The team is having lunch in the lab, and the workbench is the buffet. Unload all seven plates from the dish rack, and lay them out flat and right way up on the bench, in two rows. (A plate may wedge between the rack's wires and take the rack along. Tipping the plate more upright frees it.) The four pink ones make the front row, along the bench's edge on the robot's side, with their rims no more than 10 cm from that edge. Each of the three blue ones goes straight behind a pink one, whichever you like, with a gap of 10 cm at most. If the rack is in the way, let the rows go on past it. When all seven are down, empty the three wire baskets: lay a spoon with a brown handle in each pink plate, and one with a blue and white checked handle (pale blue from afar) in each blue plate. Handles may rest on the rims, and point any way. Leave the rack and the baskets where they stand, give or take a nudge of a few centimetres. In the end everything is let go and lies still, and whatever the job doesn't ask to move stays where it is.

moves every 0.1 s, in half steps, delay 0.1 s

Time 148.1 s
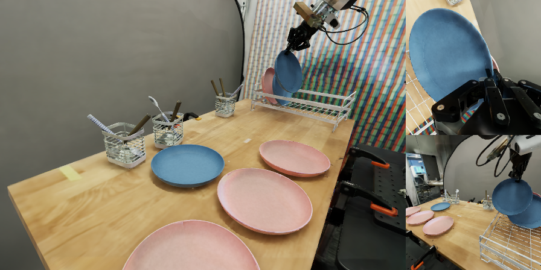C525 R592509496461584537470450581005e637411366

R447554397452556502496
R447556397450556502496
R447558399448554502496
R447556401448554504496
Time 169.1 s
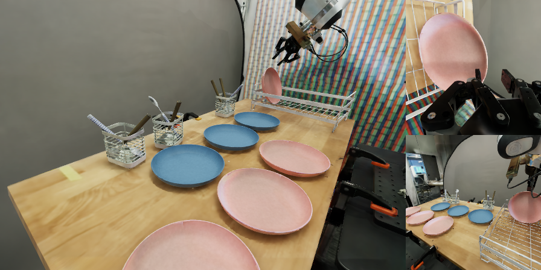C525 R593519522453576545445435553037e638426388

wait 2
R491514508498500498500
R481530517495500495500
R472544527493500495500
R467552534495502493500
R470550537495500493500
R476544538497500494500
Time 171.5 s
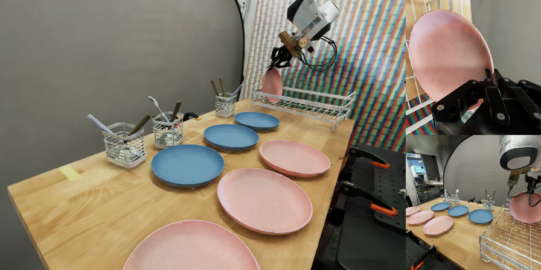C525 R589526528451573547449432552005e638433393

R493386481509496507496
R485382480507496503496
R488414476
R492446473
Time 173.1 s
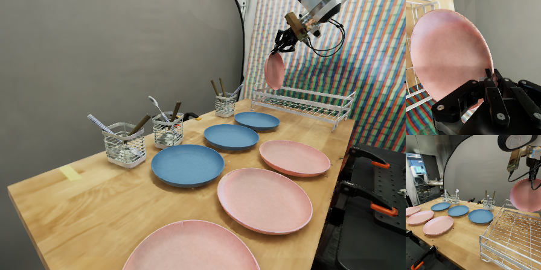C525 R588508525449570549449429549005e639425386

R499500506
R499500506
R499500506
R499500506
R499500506
R492484487497494492496
R485468468493488481496
R475470421489480467496
R466474380487476458496
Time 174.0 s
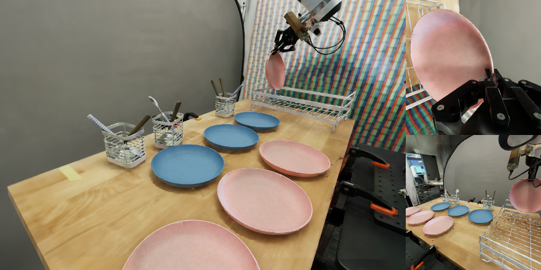C525 R587507522452576544441435548005e637423383

R466498339484472450496
R471522310481468446496
R481542298480468442496
R489554295480466442496
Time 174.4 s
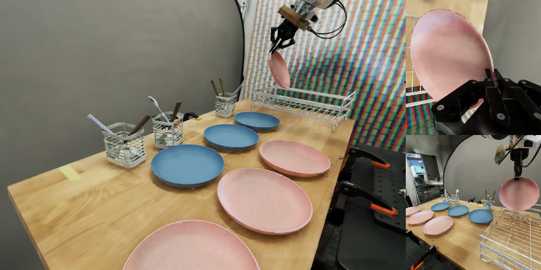C525 R579509501469590530419458541005e633416374

R491560299480466442496
R492562301480466442496
R493562307480466442496
R491564311480464442496
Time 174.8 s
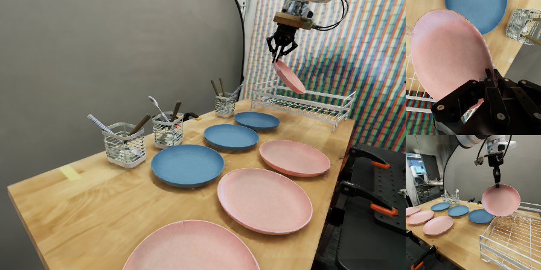C525 R576520473495599516405491528005e630411364

R492568317481464444496
R491572321481462444496
R492580327481462444496
R493586333480462442496
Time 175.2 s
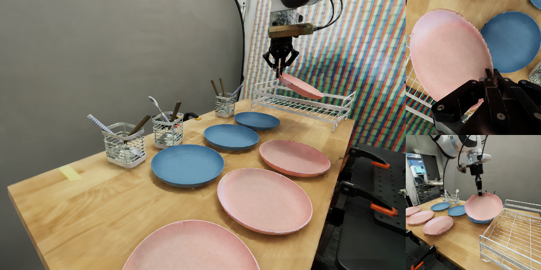C525 R575532446523597507403522510005e625411359

R495602347481466448496
R497618359482468454496
R508636385487476468496
R517644408491484479496
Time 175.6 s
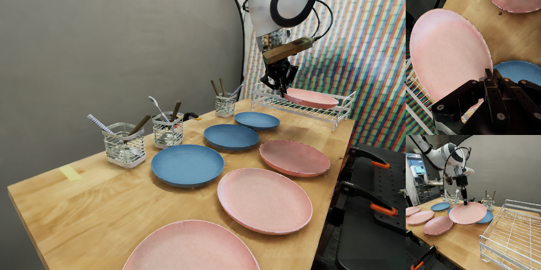C525 R574547424546589505412546493005e618414361

R525638443492490491496
R525628469496494499496
R521604491
R516584501
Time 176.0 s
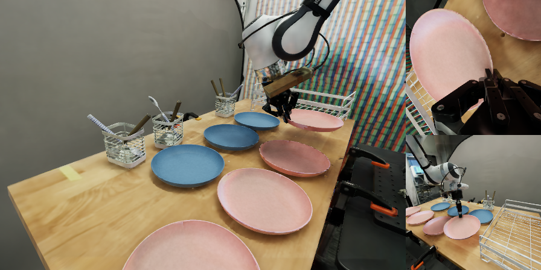C525 R579567418550586505414551490005e611420367

R508564501
R500552498
R493536495e479518508
R489524496e482512503
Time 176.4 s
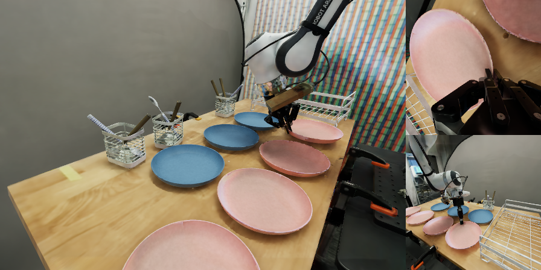C525 R582575419550586505414550490005e608424370

R487516496
R485510494
R485508494
R485508494
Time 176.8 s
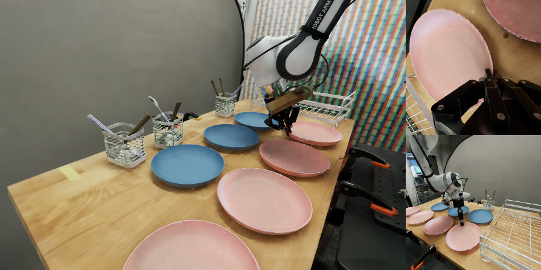C525 R582576419550586505414551490005e607425371

R485510494496498503518
R489512494496498501518
R491510493496498501516
R495508495496498501506
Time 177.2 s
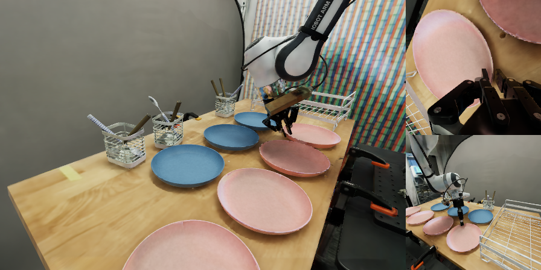C525 R581577419550586506414550489023e607425371

R497504494
R499504496
R499502496
R499502496
R497502496
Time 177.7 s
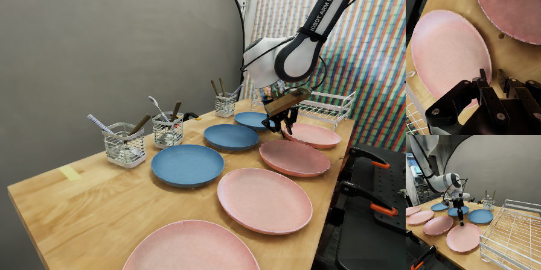C525 R580577419550586506414550489023e606425371

R497502496
hold
hold
hold
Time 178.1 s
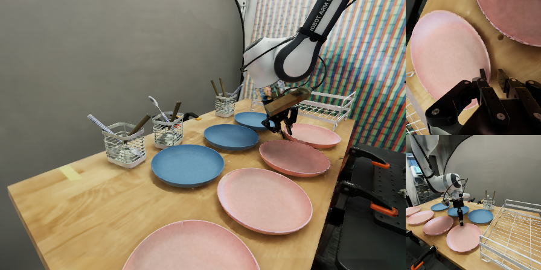C525 R580577418550587505414550488023e606425371

hold
hold
R488478498
R475456496500500502500
R449422488506492509516
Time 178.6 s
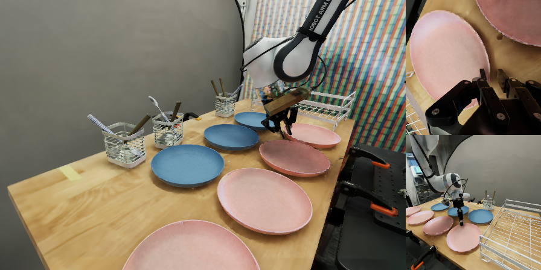C525 R579577418549587505413549488023e607424370

R434392478509484515516
R411368464514472524513
R401356449519466531500
R395356438522460535500
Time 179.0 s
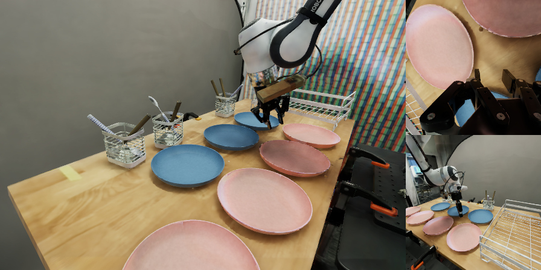C525 R563563417537592514410539481039e610418362

R396360434523458539500
R396366436525456539500
R397372440527456538500
R396376444527456538500
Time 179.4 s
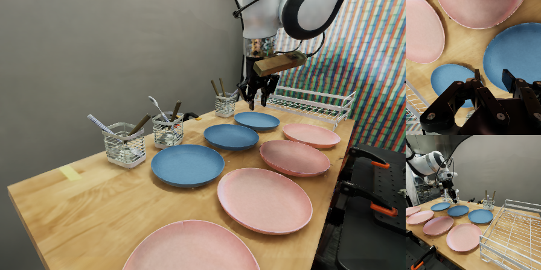C525 R541544408512595528409522465039e618410350

R393380443527456538500
R392384445527456538500
R389386443529456538500
R394394446526460536500
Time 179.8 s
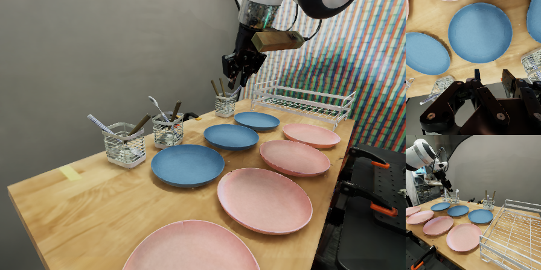C525 R520526400483591539416508446039e624406342

R398400446524464535500
R409412452519472527500
R416422459516480522500
R445446475510488514500
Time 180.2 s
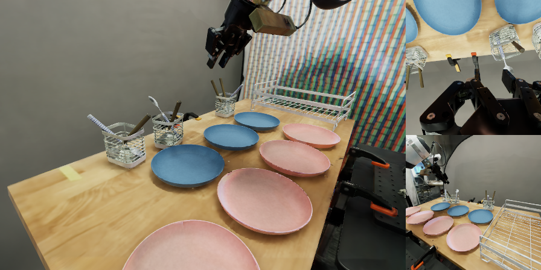C525 R504512393463583542426501433039e626405339

R471470484508494509500
R491488493505498503500
R500496498
hold
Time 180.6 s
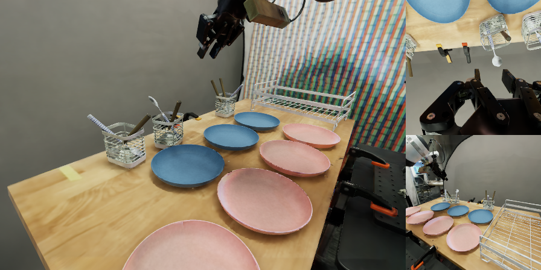C525 R501509391459581542428500431039e626405338

hold
hold
hold
hold
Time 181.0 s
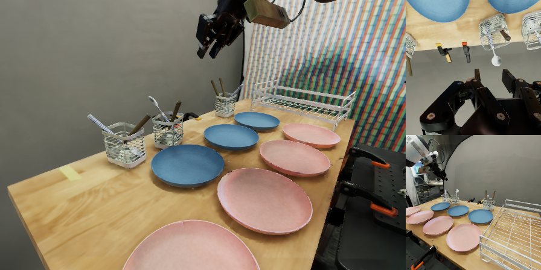C525 R500509391459580543428500431039e626405338

R504498501
R505498503
R504498501
hold
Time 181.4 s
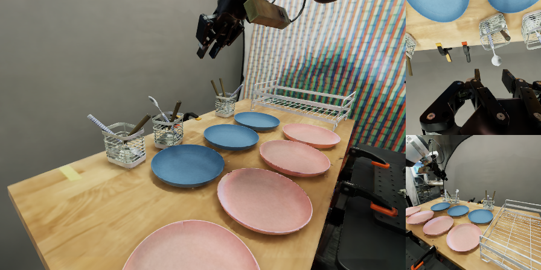C525 R500509391459580543428500431039e626405338

hold
hold
hold
hold
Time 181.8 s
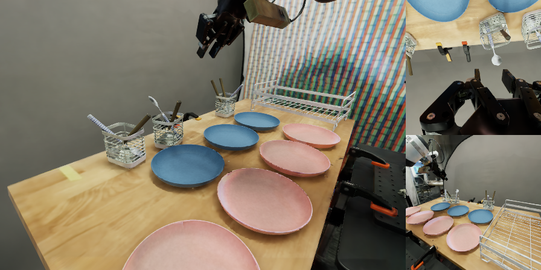C525 R500508391458580543428500431039e626405338

R504502499
R504502499
R490502487499494494500
R477504473496486490500
R450520457492470479500
R427534449489458471500
R404556445486448464500
R390574445481444460500
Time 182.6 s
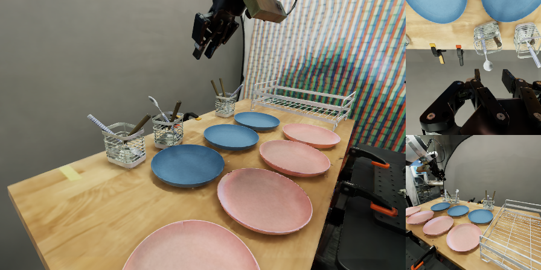C525 R496510384462585536440506420039e622407340

R380586447479440459500
R376592449477438459500
R375594452477438459500
R375596452475438461500
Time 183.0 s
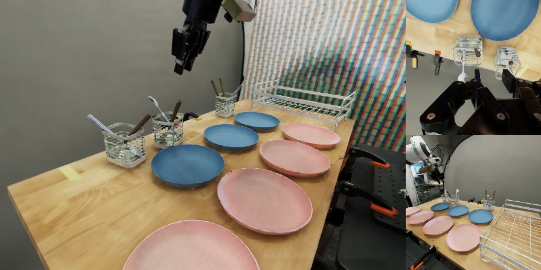C525 R483520376474594520467511406039e608415348

R379594455476442463500
R383594454474444464500
R394594457477452469500
R404592459477458473500
